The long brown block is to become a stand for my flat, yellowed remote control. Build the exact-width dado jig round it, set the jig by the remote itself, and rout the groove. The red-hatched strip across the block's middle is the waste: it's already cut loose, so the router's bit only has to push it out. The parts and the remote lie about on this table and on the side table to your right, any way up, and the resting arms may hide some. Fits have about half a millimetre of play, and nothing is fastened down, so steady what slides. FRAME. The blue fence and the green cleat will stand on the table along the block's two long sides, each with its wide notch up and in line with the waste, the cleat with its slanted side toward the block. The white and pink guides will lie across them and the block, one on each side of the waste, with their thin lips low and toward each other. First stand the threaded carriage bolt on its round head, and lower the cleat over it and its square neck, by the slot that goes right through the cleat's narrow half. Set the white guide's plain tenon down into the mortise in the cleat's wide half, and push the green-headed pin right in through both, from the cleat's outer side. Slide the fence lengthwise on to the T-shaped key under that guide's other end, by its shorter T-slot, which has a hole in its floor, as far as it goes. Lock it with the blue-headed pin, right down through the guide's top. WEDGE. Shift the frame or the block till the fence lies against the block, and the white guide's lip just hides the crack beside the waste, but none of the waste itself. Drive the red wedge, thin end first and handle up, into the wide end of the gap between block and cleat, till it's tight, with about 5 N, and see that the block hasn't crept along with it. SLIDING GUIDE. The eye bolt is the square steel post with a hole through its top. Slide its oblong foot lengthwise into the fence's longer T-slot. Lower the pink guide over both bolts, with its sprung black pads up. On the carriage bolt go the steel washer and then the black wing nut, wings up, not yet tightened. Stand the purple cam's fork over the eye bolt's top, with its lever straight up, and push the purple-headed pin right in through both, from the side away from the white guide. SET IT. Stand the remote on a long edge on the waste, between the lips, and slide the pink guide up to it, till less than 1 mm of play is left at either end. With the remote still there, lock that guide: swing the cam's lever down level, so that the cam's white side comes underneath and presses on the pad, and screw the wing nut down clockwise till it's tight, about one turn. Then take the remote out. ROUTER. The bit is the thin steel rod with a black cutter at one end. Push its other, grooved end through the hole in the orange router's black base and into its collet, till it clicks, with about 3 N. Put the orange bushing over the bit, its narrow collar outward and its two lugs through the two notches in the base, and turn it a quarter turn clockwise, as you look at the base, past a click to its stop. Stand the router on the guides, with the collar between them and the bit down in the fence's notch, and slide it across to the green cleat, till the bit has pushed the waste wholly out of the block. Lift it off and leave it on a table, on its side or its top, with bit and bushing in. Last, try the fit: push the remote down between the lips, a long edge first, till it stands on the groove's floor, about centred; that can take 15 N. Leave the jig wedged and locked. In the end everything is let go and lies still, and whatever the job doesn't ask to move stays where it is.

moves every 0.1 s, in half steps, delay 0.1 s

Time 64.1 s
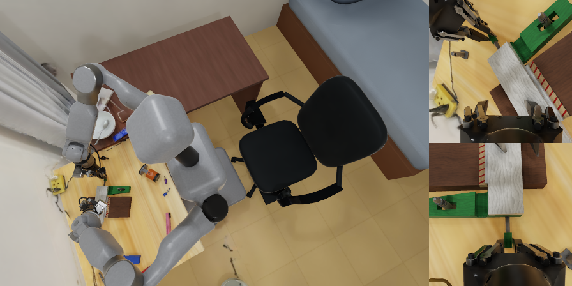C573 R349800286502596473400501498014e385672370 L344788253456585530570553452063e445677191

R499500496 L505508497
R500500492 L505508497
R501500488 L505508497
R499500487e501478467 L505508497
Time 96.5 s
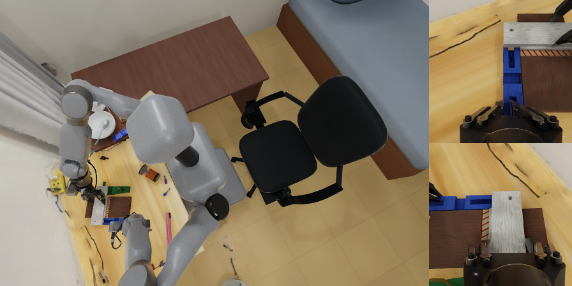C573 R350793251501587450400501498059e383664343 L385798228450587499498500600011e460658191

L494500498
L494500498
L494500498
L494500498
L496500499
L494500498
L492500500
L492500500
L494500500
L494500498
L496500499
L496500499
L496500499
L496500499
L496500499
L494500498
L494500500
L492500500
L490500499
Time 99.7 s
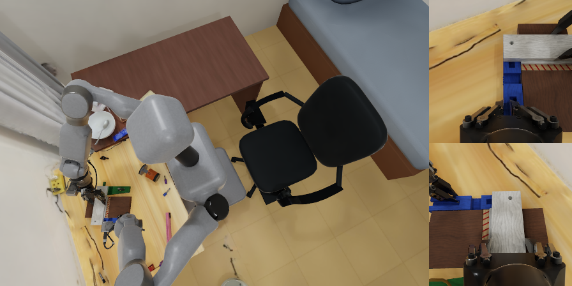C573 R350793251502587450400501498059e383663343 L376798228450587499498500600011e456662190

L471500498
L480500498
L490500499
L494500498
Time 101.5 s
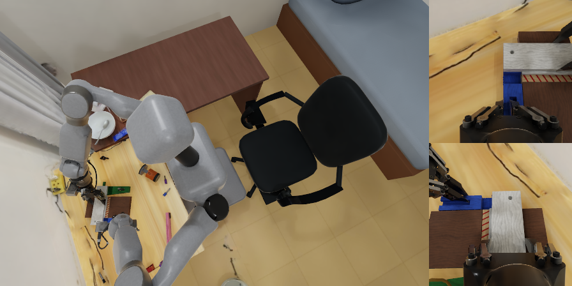C573 R350793251501587450400501498059e383663343 L371798228450587499498500600011e455665189

R501500498500500500516 L500500500500500500505
R501500498500500500514
R496498499
R496498501
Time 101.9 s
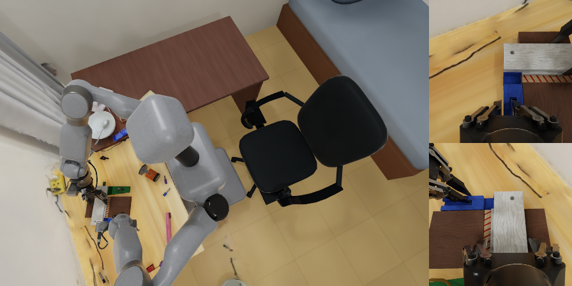C573 R351793251502587450400501498073e383663343 L371798228450587499498500600016e455665189

R494500500
R494500500
R494498500
R494498500
R494498500
R494498500
R494498500
R494500500
R496500501
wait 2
R498490506 L506488500500500500509
R499478510 L511478499500500500509
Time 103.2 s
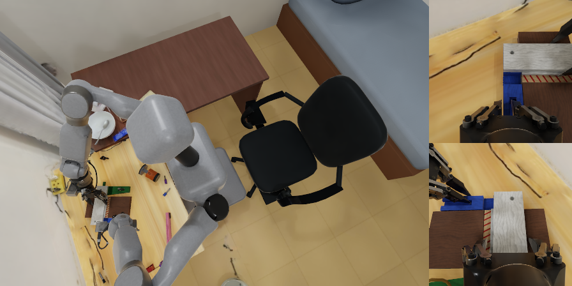C573 R351793251502587450400501498073e384663344 L371797228450587499498500600017e456665188

R499466518 L517464499500502500506
R499462525 L523458498
R497452541502494501500 L537454508501526502500e571478470
R498444553503488503500 L550454516503548503500e592484459
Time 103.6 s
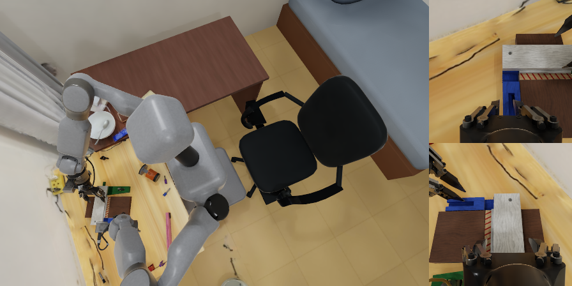C573 R351785257503587451400501496073e388658350 L376789230450586505508500600023e465661186

R489444576505484505500 L560466517506554502500
R490450595506478508500 L559476520506558502500
R487460606507474510500 L560488523506560502500
R488464609508472508500 L556492522503560503500
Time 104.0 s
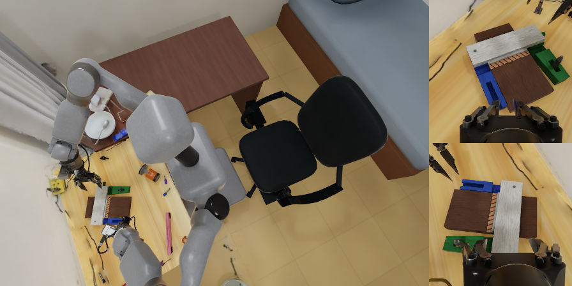C573 R349775272505589455402497482073e394653359 L387784235455585527546496589023e479659180

R486466608506476508500 L554496521503558503500
R483466607506478510500 L550496522505558504500
R488470588505484505500e533486536 L550498522505558504500
R488474565503492503500 L548502522503560503500
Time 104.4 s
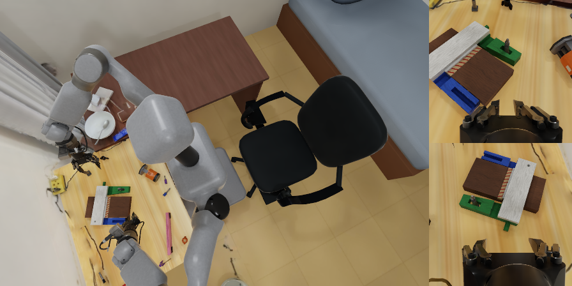C573 R347769294508592461407493464073e401650370 L400783242471583548581495558023e484660178

R492486535 L549506524503560503500
R497496510 L549506526503560503500
L548508528504560501500
L548510530503560503500
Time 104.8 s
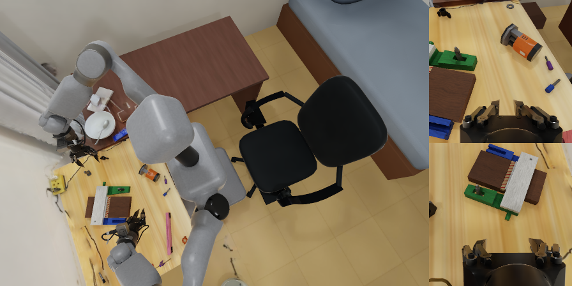C573 R346766301507592462408492462073e404648372 L412784249495581559599495515023e478662178

L549512532505560504500e450520507
L551514535505562504500e445522512
L549520539505562504500
L550526543506562502500
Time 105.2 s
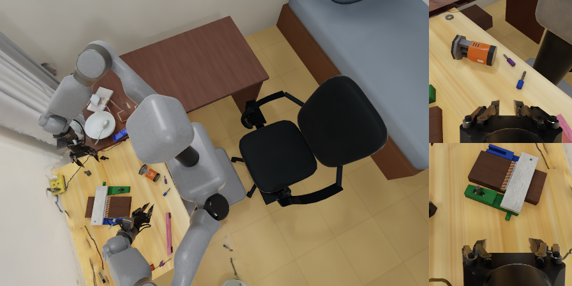C573 R346766301508592462408492462073e404648372 L426787256524579557593498464023e466665182

L541532538504550501500
L528536533501538502500
L514520518501518502500
L502506509
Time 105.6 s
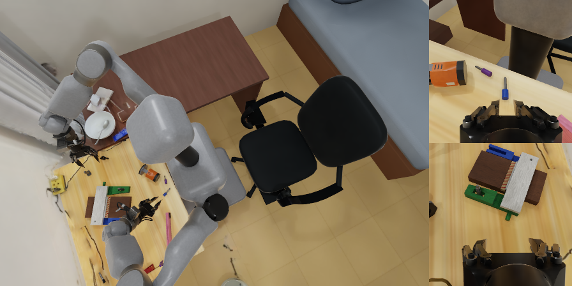C573 R346766301508592462408492462073e404648372 L433792262538578550580500440023e456669186

hold
hold
hold
L506516510
L514530518
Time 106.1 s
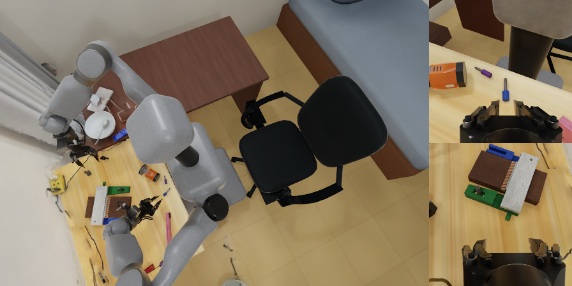C573 R346766301508592462408492462073e404648372 L432793263537578550580500440023e454670187

L523534523
L521534522
L515524514
L510514507
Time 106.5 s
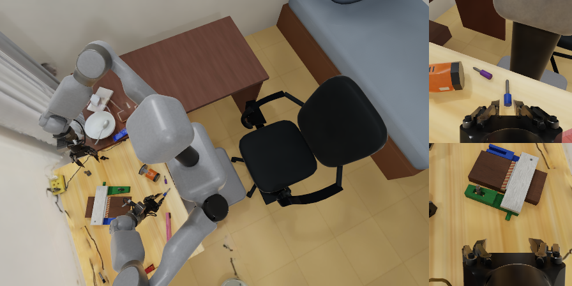C573 R346766301508592462408492462073e404648372 L435800267537578550580501440023e451673187

L504506501
hold
hold
hold
L500502500501500498476
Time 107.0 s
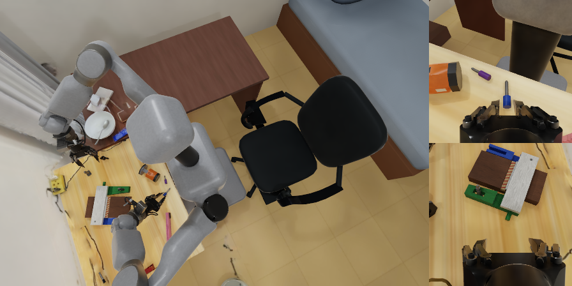C573 R346766301508592462408492462073e404648372 L436801268537578550580500440023e451674187

L500500500501500498476
L498500499500500500486
L498500499500500500487
L498500499500500500487
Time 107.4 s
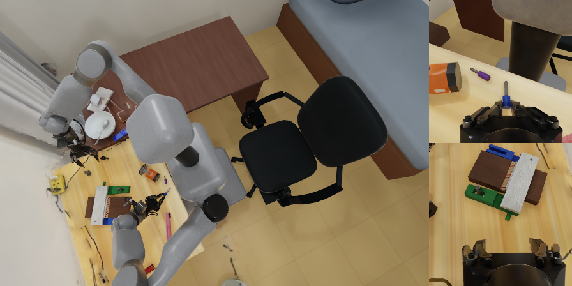C573 R346766301508592462408492462073e404648372 L437801268538578550580500439013e451674187

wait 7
L500488500
L500476500
L494458498498502506490
L490446499497506510490
L458440486489514524490
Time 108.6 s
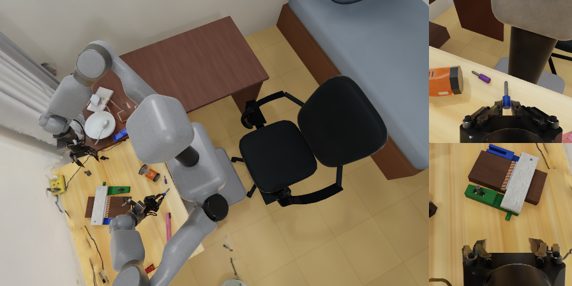C573 R346766301508592462408492462073e404648372 L436794267537579548579501438013e454668188

L429440472482520536490
L408446466479524544490
L401456462479524544490
L395464460480522542490
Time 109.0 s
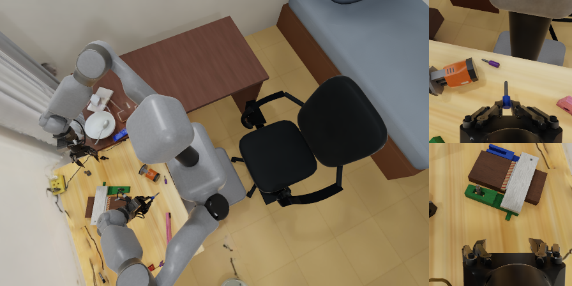C573 R346766301508592462408492462073e404648372 L419785259519593531566512425013e459657192

L391466459480522542490
L391470459480522542490
L390472461480522542490
L393476460480522542490
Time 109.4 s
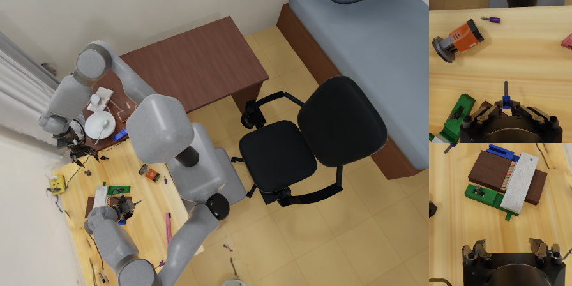C573 R346766301508592462408492462073e404648372 L399780251496598517550516415013e462652195

L393478460480522540490
L395480460480522540490
L393482460480522542490
L397492459480522540490
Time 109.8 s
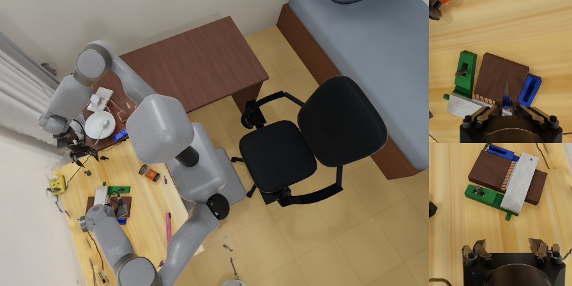C573 R346766301508592462408492462073e404648372 L375775242467594505529515406014e461652196

L400498458480522540490e483526487
L404512457480522542490e476536483
L409524460480522542490
L447538473484516529490
